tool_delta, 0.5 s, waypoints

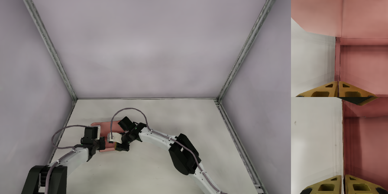R -167 821 395, -65 75 -9, -11 2 99, 1. L -270 804 420, -7 80 60, 99 -1 12, 0. Camera 861, 0 71 70, 100 -1 0

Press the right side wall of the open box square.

R500500500500500500499 L496500506500500500500
